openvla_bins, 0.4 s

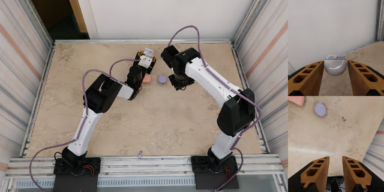R 179 -53 917, 23 26 94, 91 -41 -11, 28. L 18 -218 1069, 32 -86 40, 93 37 6, 49. Camera 950, 1 -50 -87

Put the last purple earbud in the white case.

104 144 130 115 108 77 76 128 128 128 129 128 128 17
